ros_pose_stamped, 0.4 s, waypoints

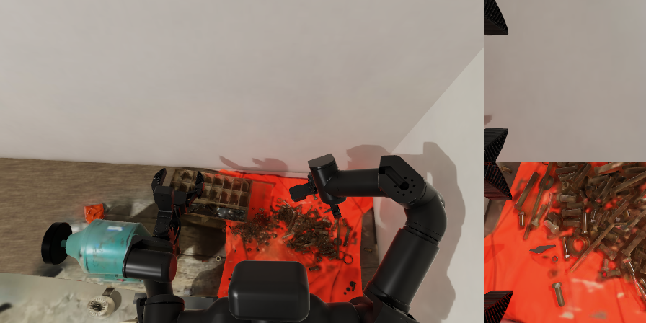R 412 -310 89, -7 -34 -94, 99 13 -12, 104. L 481 228 299, 96 -14 -25, -14 -99 1, 105. Camera 16 56 1249, 45 -2 -89, -5 -100 0
right_pose: {position: {x: 0.4119, y: -0.3099, z: 0.0891}, orientation: {x: 0.643, y: 0.746, z: -0.152, w: 0.086}}
right_gripper: {position: 0.1041}
left_pose: {position: {x: 0.4807, y: 0.2285, z: 0.2987}, orientation: {x: 0.788, y: -0.054, z: 0.612, w: 0.046}}
left_gripper: {position: 0.1052}

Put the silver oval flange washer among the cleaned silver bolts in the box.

right_pose: {position: {x: 0.4126, y: -0.3099, z: 0.0909}, orientation: {x: 0.643, y: 0.746, z: -0.152, w: 0.086}}
right_gripper: {position: 0.1050}
left_pose: {position: {x: 0.4755, y: 0.2224, z: 0.2953}, orientation: {x: 0.796, y: -0.062, z: 0.601, w: 0.049}}
left_gripper: {position: 0.1002}
